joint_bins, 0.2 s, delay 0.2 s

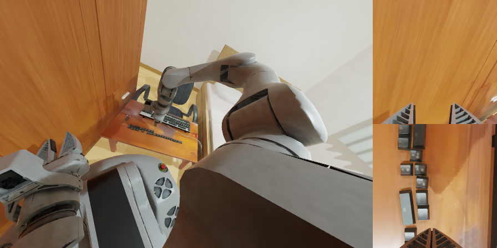R joints 58 -59 -139 -109 86 -56 -5, 437 -343 82, 10 -9 -99, 73 -67 13, 0. L joints 122 -3 40 -155 15 14 18, 341 67 286, 93 -2 -36, 10 -95 30, 35. Base. Head -43 54. Camera 43 -22 687, 37 -64 -67, -56 -73 39

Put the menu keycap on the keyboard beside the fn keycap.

122 131 128 132 128 132 127 0 128 128 128 128 128 128 128 76 128 128 128 128 128
